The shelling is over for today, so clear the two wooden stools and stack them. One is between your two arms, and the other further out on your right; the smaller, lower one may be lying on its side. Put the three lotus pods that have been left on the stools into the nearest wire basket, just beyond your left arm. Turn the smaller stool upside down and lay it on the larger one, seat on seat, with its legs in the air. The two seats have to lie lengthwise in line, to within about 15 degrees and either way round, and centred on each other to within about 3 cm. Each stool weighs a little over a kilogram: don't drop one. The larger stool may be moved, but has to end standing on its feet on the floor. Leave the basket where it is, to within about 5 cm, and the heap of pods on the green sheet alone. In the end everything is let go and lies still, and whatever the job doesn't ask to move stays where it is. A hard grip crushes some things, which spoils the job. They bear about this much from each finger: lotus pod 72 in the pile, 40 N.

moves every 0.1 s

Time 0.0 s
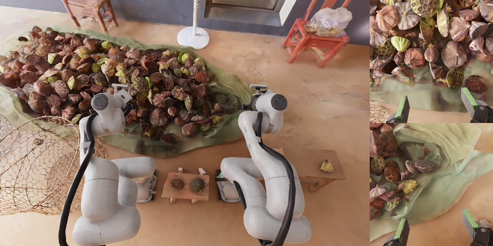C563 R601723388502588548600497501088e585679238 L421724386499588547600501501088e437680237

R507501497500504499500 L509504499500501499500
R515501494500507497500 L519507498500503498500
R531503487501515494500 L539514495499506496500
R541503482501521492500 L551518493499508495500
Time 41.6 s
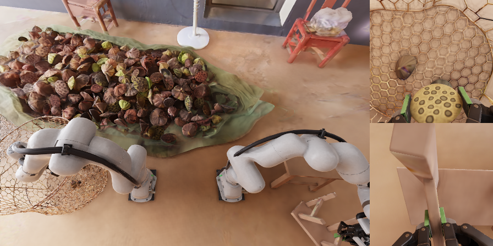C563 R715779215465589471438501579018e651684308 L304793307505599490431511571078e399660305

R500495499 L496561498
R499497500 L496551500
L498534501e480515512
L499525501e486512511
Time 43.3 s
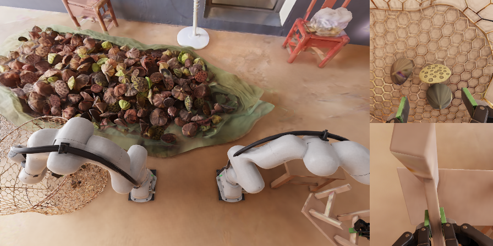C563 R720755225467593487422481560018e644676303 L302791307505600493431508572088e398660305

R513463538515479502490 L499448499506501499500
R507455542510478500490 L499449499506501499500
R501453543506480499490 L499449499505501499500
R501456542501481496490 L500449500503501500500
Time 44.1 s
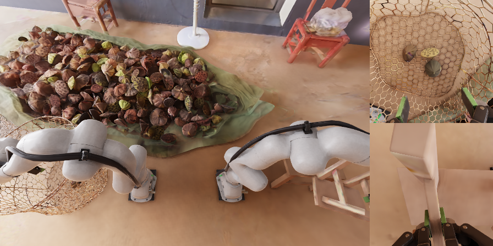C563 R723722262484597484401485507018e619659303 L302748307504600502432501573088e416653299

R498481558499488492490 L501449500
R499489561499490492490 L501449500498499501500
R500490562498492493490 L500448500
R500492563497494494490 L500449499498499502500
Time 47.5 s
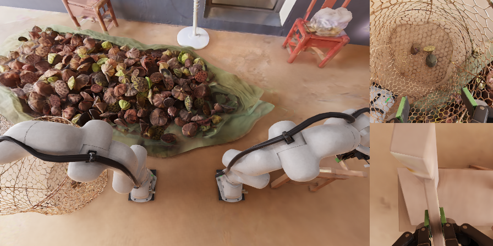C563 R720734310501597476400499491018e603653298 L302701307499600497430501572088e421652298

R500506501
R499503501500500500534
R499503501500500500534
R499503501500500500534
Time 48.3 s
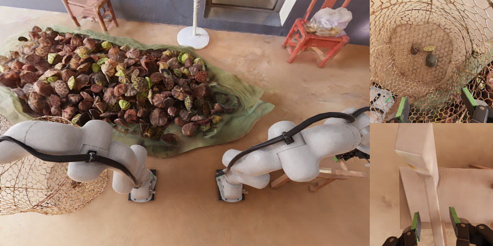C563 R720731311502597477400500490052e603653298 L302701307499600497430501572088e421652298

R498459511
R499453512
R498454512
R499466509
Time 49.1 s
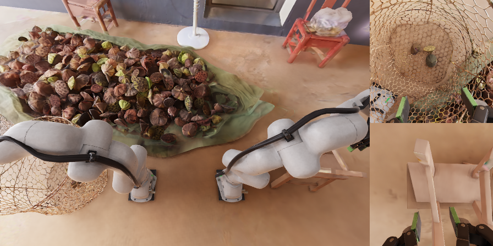C563 R719707316501597477400499491052e604653301 L302701307499600497430501572088e421652298

R501503501
R501503501
R501503501
R501502501
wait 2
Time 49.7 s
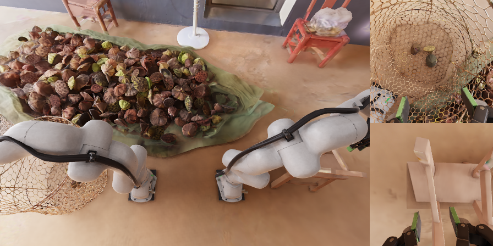C563 R719707316501597477400499490052e604653301 L302701307499600497430501572088e421652298

hold
hold
hold
hold
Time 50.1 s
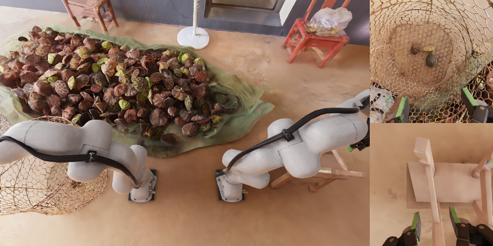C563 R719708317501597477400499490052e604653301 L302701307499600497430501572088e421652298

hold
hold
hold
hold
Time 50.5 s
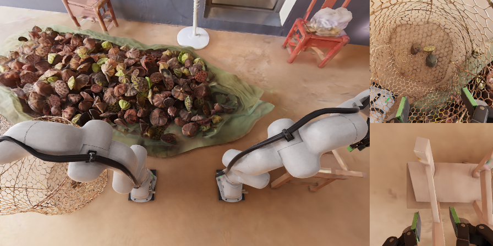C563 R719708317501597477400499490052e604653301 L302701307499600497430501572088e421652298

hold
hold
hold
hold
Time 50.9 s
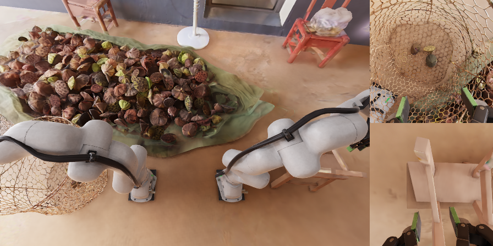C563 R720708316501597477400499490052e604653301 L302701307499600497430501572088e421652298

done
